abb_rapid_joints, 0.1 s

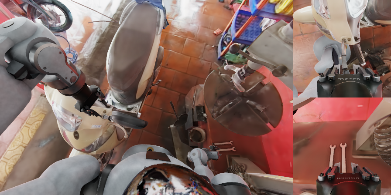R joints -103 73 25 100 56 22 66, 167 -490 -135, 18 -75 -64, -98 -17 -7, 31. L joints 50 69 -29 -120 100 13 -84, 221 214 448, -10 -19 -98, 92 -40 -2, 37. Camera 95 34 962, 36 4 -93, 12 -99 0
T_ROB_R: MoveAbsJ [-103.5,72.6,25.0,100.4,55.5,22.4,66.4], vmax, fine, tool0;
T_ROB_R: g_MoveTo 30.8;
T_ROB_L: MoveAbsJ [49.7,68.8,-29.0,-119.6,99.8,12.7,-83.7], vmax, fine, tool0;
T_ROB_L: g_MoveTo 36.6;

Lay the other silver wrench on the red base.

T_ROB_R: MoveAbsJ [-104.1,72.4,24.0,102.1,55.0,22.7,67.4], vmax, fine, tool0;
T_ROB_R: g_MoveTo 31.6;
T_ROB_L: g_MoveTo 37.9;
